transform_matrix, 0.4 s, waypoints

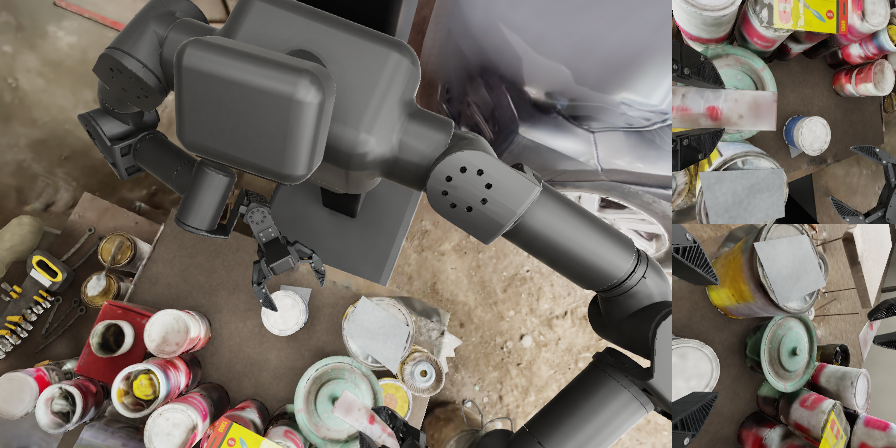R 247 67 219, 49 59 -64, 79 -61 4, 106. L 390 297 294, -7 -51 -85, -99 12 0, 45. Camera 226 147 1069, -20 -9 -97, -42 91 0
right matrix: 0.370 0.791 0.487 0.247 0.526 -0.610 0.592 0.067 0.766 0.037 -0.642 0.219; gripper: 0.106
left matrix: -0.103 -0.992 -0.068 0.390 -0.848 0.123 -0.515 0.297 0.519 0.005 -0.855 0.294; gripper: 0.045

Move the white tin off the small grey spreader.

right matrix: 0.545 0.411 0.731 0.227 0.270 -0.911 0.311 0.006 0.793 0.028 -0.608 0.085
left matrix: -0.101 -0.993 -0.068 0.390 -0.849 0.122 -0.515 0.298 0.519 0.005 -0.855 0.294; gripper: 0.027
